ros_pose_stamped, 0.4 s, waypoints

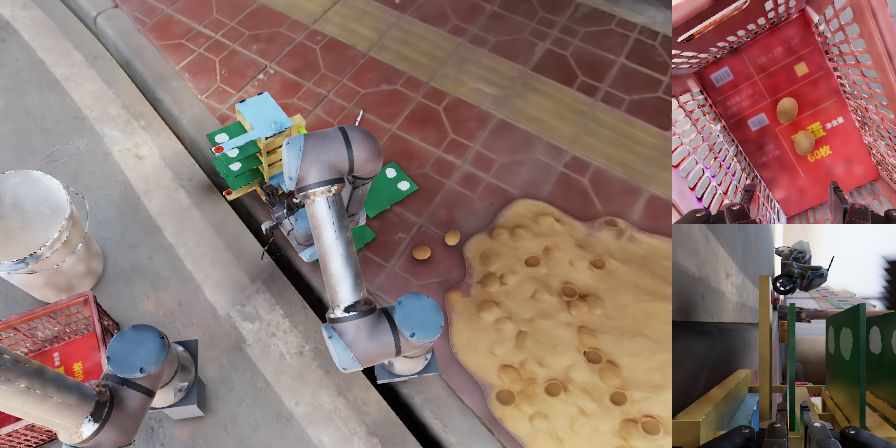R 634 25 225, 90 44 0, 0 0 100, 12. L 78 761 303, -6 -26 -96, 98 -21 0, 60. Camera -335 -2 1546, 51 -13 -85, -14 -99 6
right_pose: {position: {x: 0.6343, y: 0.0253, z: 0.2253}, orientation: {x: 0.375, y: 0.600, z: 0.601, w: 0.372}}
right_gripper: {position: 0.0122}
left_pose: {position: {x: 0.0784, y: 0.7609, z: 0.3029}, orientation: {x: 0.772, y: 0.622, z: -0.103, w: 0.083}}
left_gripper: {position: 0.0603}

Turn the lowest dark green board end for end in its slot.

right_pose: {position: {x: 0.6744, y: 0.0436, z: 0.2257}, orientation: {x: 0.375, y: 0.600, z: 0.600, w: 0.373}}
right_gripper: {position: 0.0121}
left_pose: {position: {x: 0.0784, y: 0.7610, z: 0.3029}, orientation: {x: 0.772, y: 0.622, z: -0.103, w: 0.082}}
